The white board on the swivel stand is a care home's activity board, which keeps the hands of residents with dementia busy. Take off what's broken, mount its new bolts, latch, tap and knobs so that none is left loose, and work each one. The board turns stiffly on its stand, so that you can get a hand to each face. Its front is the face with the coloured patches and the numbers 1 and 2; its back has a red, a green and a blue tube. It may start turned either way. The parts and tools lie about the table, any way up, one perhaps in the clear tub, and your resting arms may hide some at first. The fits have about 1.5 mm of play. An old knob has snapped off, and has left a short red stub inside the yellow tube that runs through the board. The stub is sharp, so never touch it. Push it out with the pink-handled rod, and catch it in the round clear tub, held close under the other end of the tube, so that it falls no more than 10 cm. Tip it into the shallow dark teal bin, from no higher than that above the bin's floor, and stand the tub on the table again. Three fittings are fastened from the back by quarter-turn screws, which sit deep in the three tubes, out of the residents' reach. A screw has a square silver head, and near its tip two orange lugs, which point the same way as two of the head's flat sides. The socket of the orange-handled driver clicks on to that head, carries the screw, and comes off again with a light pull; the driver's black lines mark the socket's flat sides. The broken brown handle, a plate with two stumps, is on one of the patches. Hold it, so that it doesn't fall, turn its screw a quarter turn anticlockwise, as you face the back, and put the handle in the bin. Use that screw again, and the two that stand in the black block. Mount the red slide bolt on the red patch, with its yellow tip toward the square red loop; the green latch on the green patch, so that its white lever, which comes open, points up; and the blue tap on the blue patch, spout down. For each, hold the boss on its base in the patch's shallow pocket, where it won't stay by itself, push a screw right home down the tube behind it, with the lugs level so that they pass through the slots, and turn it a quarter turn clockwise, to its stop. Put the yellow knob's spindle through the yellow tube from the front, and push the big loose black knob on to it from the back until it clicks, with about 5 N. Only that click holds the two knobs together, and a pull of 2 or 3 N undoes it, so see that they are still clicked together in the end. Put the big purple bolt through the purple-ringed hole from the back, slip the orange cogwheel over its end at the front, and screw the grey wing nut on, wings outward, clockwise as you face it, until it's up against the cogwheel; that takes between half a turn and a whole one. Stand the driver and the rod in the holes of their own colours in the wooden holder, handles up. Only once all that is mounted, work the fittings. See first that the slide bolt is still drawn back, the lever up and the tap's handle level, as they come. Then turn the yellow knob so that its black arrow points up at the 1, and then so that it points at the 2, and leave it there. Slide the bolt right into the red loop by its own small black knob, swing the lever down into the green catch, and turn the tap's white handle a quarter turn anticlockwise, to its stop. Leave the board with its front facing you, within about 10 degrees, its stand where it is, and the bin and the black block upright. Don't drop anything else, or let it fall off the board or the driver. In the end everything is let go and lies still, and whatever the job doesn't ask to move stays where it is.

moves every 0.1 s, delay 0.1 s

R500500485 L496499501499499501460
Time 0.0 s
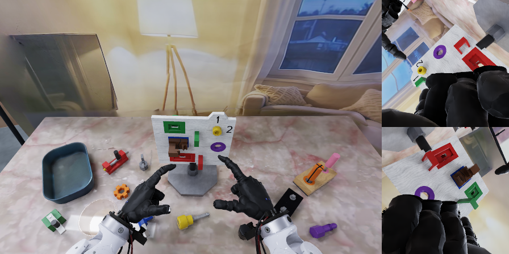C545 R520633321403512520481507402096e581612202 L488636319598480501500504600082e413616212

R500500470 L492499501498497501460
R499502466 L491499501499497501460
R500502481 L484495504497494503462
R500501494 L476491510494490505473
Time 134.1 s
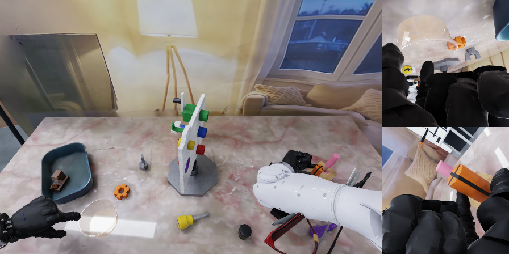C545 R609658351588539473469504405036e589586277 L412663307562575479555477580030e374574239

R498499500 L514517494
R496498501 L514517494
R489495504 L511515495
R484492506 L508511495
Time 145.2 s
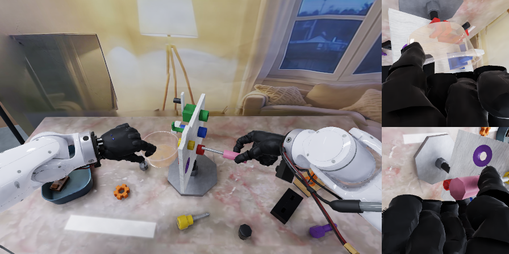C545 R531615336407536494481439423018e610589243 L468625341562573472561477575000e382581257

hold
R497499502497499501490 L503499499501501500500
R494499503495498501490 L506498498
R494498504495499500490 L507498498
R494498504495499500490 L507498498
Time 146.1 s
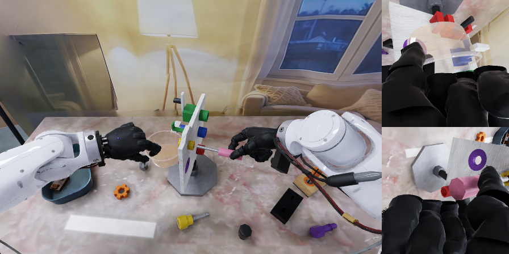C545 R527614338407534487484430431018e607589251 L472623340562574472563476574000e382581257

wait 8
R499501500
R497501500
R495501501
R494500502499500500490
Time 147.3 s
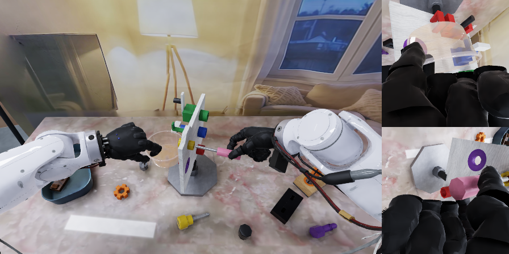C545 R526615339407534487484430431018e606590252 L472623340561574472563476574000e383581257

R493500502
R496500502
R495500501
R494500502
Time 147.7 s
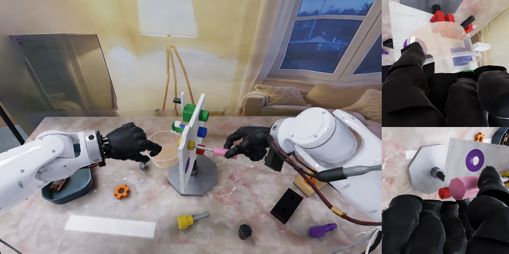C545 R524615339407534487484429432018e605590254 L472623340561574472563476574000e383581257

R495500501
R495500501
R494500502
R495500502
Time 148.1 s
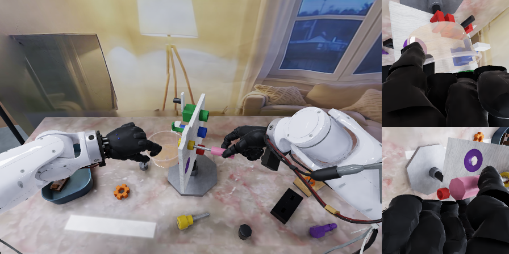C545 R522615340407534487484429432018e604591255 L472623340561574472563476574000e383581257

R495500502
R494500502
R495499501
R496499502
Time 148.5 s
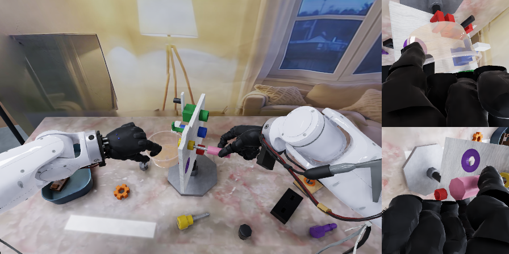C545 R520615340407534487484429432018e603592256 L472623340561574472563476574000e383581257

R495500503
R495500502
R495500501
R494500502
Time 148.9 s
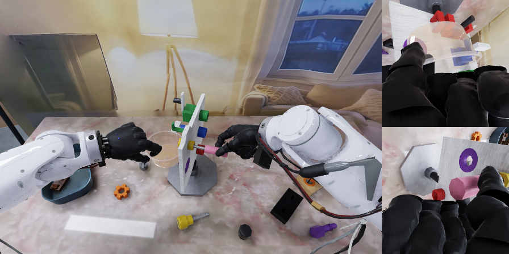C545 R518615341407534487484429432018e601592258 L472623340561574472563476574000e383581257

R495500501
R496500502
R496500502
R495500502
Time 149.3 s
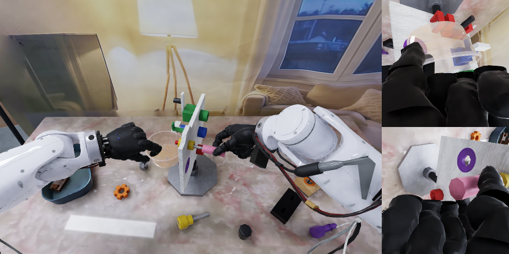C545 R516615341407534487484429432018e601593259 L472624340561574472563476574000e383581257

R497500501
hold
hold
hold
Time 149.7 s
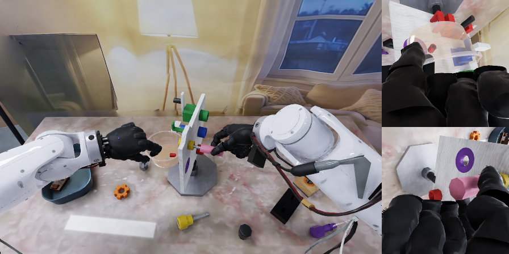C545 R516615342407534487484429432018e601593259 L472624340561574472563476574000e382581257

hold
R503500500 L497500501
R506500499 L495500502
R514500496 L487501503
R519499494 L481501505
R524499494500500499490 L471505506500497500500
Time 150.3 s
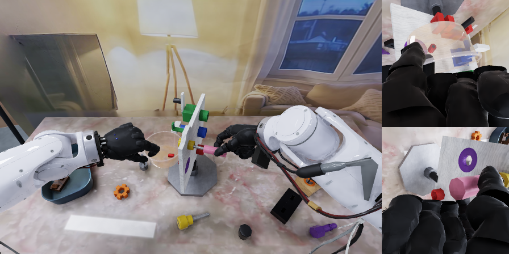C545 R521615340407534487484429431018e603591256 L467624341562573472563476574000e381580256

R527500494 L465509505500495499500
R519500496 L473509502499496499500
R518502499500500497490 L474511500498495499500
R519502500499499495490 L470512500499494499500
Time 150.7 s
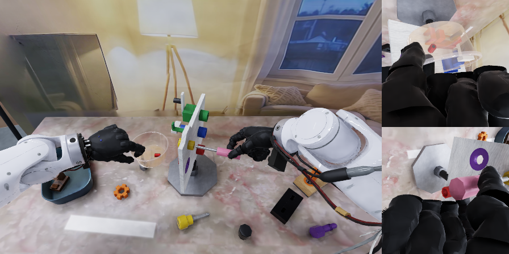C545 R528615339408536486483429432018e607588252 L459627342564572474559475577000e379578253

R524502501499499493490 L463516500498492500500
R525504504499499491490 L463516499498492499500
R526505506499498490490 L463515498498492499500
R526505508499498489490 L462516498498492500500
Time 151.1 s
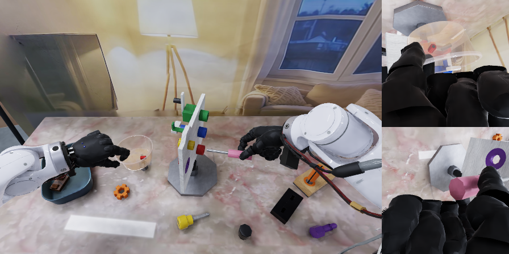C545 R537617340413546484476430432018e609584253 L445632342568571480550476583000e377576249

R518503506500499493490 L475511499499495500500
R517503506500499493490 L474511498499494500500
R523506506499498490490 L469511498499493499500
R527506508499498488490 L461515497498492500500
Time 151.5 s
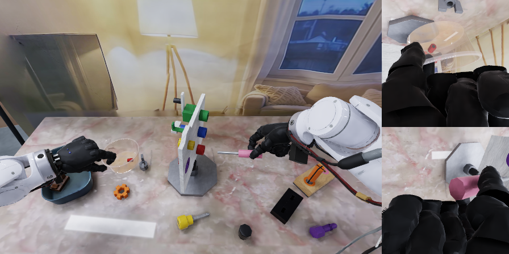C545 R547620343421559481467434432018e610581255 L432637341570570485541477588000e376575246

R518503506499499492490 L474511498499495500500
R517503506499499492490 L474510498499495501500
R523505507499498489490 L469510498500493501500
R526506508499498488490 L461513498499491501500
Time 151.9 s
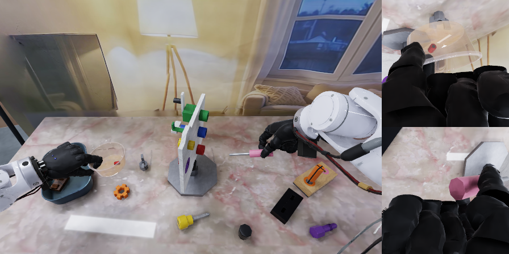C545 R556622345431569479459438432018e610578258 L421641341571570491534477591000e375574244

R516503506499499493490 L474510498499495500500
R515504506499499493490 L475509498499495501500
R521506507499498490490 L469509498500494501500
R526506508498498488490 L462512497500492502500
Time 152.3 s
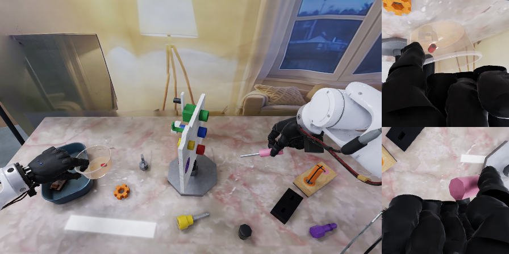C545 R563624348439576477454443432017e609576260 L412643340571570496528478593000e374573242

R516503505499499492490 L473509497500494501500
R516504505499499493490 L474508497499495501500
R522506507498498490490 L468508497500494502500
R527507508498498488490 L461510497500493503500
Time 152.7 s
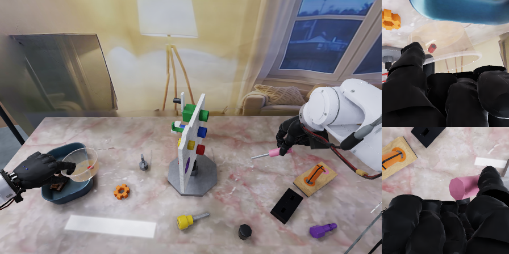C545 R571626350451583474448448433017e609575262 L401647340570571501521478595000e374573241

R515504505499498493490 L475507497500495502500
R517505505499498492490 L475506498500495502500e500504495
R525507508499498488490 L469506497500494503500e501504495
R526507508498499488490 L466506498500493503500
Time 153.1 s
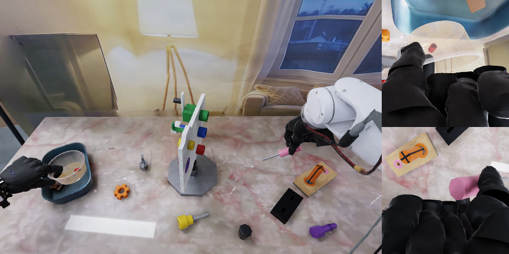C545 R580628353464589472442455431017e607574265 L389650339567574507514479597000e374573240

R526507508498498487490 L473504498501495506500
R530508509498497485490 L477502499501496509500
R525507507498498489490 L483500498500497508500
R525508507498499489490 L491499498500498510500
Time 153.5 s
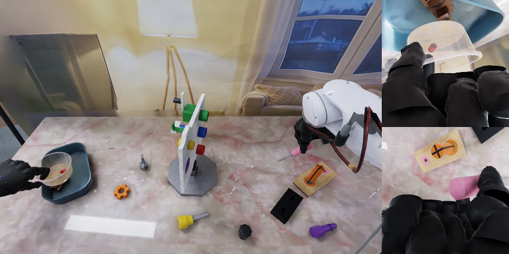C545 R592631357484594469436466431017e605573269 L380651338557581512510479597000e373571239

R530508510498498486490 L496499499499499513500
R524508507498498488490 L499498498499500511500
R525507507498498488490 L501497499499501511500
R530508509498498486490 L501498499499501514500
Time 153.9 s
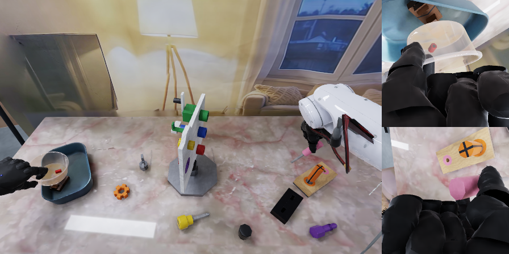C545 R602634360500594467434475429017e603574271 L379651338544589511513482598000e372567237

R526508507499498489490 L502497500500500512500
R525508507498498489490e491507506 L503497500500500512500
R530509509498498486490e488508508 L502498499499501515500
R523510507498499489490 L503497499499501512500
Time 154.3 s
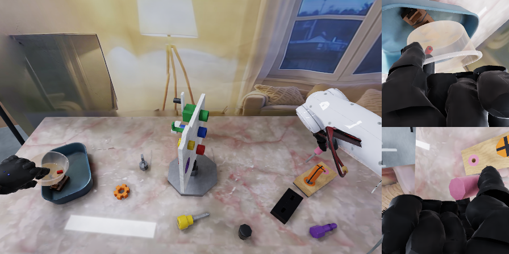C545 R613636364519592466432487428017e599575274 L379651338525596510516486598000e371562236

R524509505498499489490 L504496500499500513500
R527508507498498487490 L504497501499500517500
R522507505498499490490 L507497501500501518500
R515505503498499494490 L508497501500501518500
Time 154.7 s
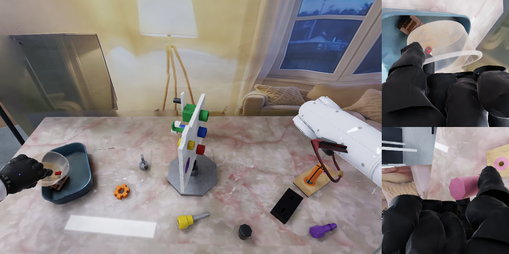C545 R623640367534587464432496426017e595577277 L380650338498600509519492598000e371560235

R507502502499499497490 L509498501499500518500
R503501500 L509497501499500519500
L511498502500501518500
L512499502500501518500
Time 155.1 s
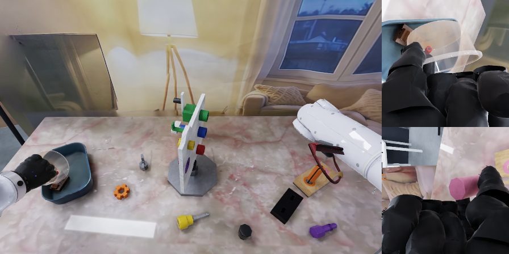C545 R625640367536586464433497426017e594577278 L382649338470595508521499598000e371563236

L512500501499500518500
L513500501499500518500
L513501502499501518500
L513502501499501518500
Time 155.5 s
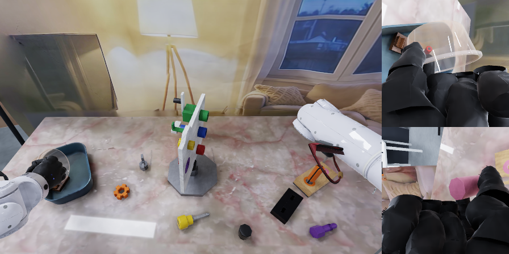C545 R625640367536586464433497426017e594577278 L385649338448585507520505598000e373569239

L513502501499500518500
L513502501499500518500
L514502501499500518500
L512502501498500518500
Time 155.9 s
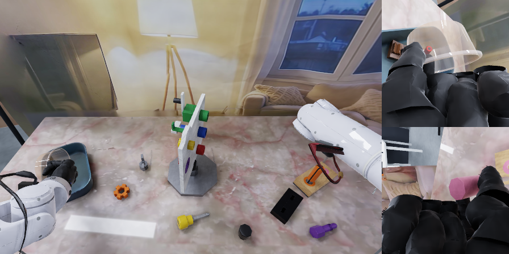C545 R625640367536586464433497426017e594577278 L390650338424565506518512598000e377580244

L512502501498500519500
L511502502499500519500
L511503501499500517500
L508503501499500515500
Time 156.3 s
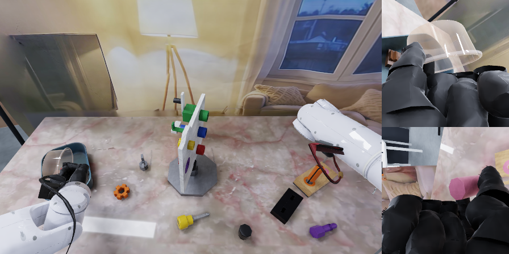C545 R625640367536586464433497426017e594577278 L394650339411546505514517598000e382588248

L506502501499500512500e513517505
L506502501499500512500e513517504
L506502499499499513500
L504503499499499508500
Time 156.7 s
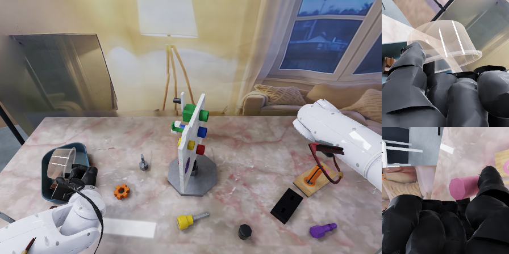C545 R625640367536586464433497426017e594577278 L397650339404528505511520597000e388594250

L502503500499500505500
L500499501500500506500
L501500500500500504500
hold
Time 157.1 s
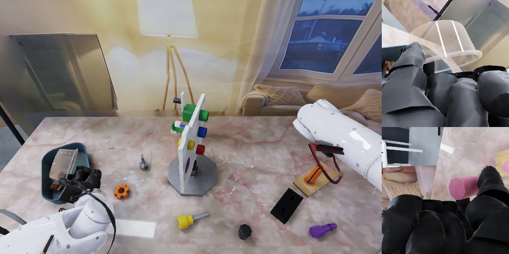C545 R625640367536586464433497426017e594577278 L398651339403523505510521597000e390596251

hold
L498499501
L498499501
hold
hold
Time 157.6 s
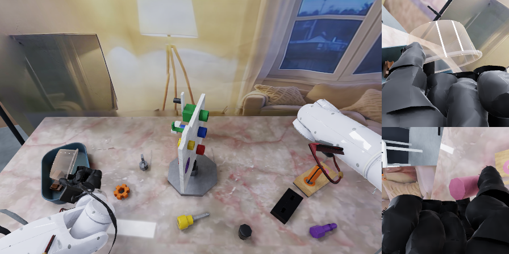C545 R625640367536586464433497426017e594577278 L398650339403522505510521597000e390596252

hold
R501502498500501500490
R502504497
R503506496501502500490
R504506496
R504506495500502500490
R505505495
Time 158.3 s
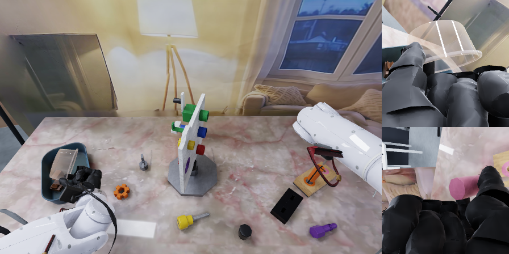C545 R626643365536586463431497427017e594578278 L398650339403522505510521597000e390596252

R504505496500502500490
R503505497
R503506497501502501490
R502507497
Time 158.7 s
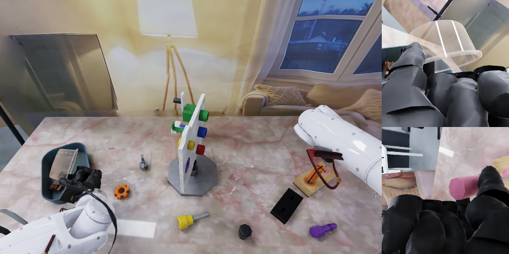C545 R627644364535586463430498429017e594579277 L398650339403522505510521597000e390596252

R502507496500502501490
R502506496
R501506498
R500507499
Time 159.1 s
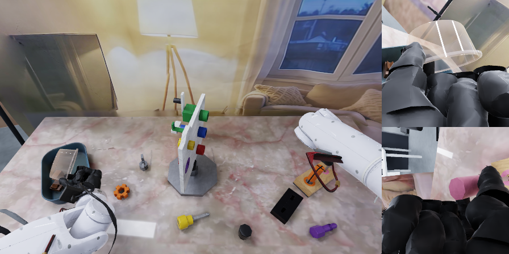C545 R628647363534586462429497430017e594580277 L398650339403522505510521597000e390596252

R500508499501501500490
R500508499
R500508499
R500507500
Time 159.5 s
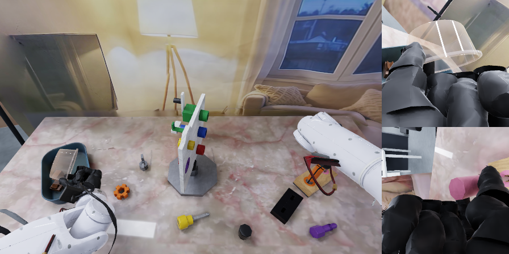C545 R628650363534586463429498430017e593581277 L398650339403522505510521597000e390596252

R500507500
R500508500
R500507500
R499507499
